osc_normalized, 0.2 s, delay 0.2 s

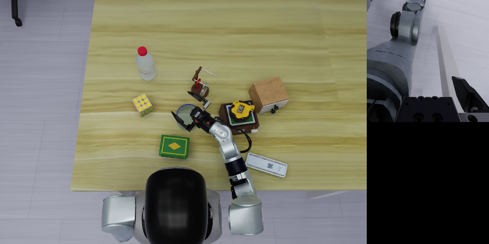R 355 13 111, 64 77 -8, -76 60 -27, 80. L 39 211 -256, 38 8 -92, -25 97 -2, 80. Camera -32 7 975, 35 0 -94, 4 -100 2

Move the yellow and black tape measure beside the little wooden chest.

[-0.006, -0.131, 0.067, -0.196, 0.008, 0.137, -1.00, 0.000, 0.000, 0.000, 0.000, 0.000, 0.000, -1.00]
